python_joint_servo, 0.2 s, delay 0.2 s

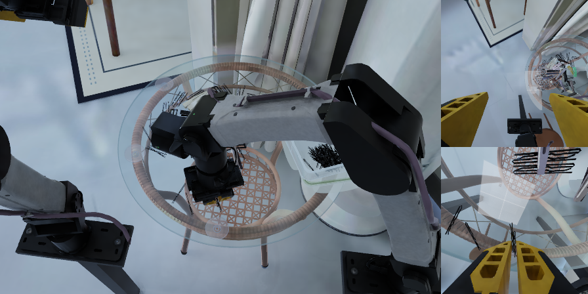R joints 72 121 87 -60 0 49, 118 48 18, -2 -6 -100, 38 -92 5, 5. L joints 13 77 98 -85 8 13, 273 349 310, 46 -2 -89, -3 -100 1, 94. Camera -199 1 695, 54 7 -84, 12 -99 0
right.servo_j([1.249, 2.118, 1.516, -1.038, 0.005, 0.863])
right.gripper.move(0.005)
left.servo_j([0.220, 1.346, 1.715, -1.479, 0.131, 0.219])
left.gripper.move(0.094)

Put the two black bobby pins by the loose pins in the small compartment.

right.servo_j([1.230, 2.037, 1.564, -1.114, 0.011, 0.835])
right.gripper.move(0.000)
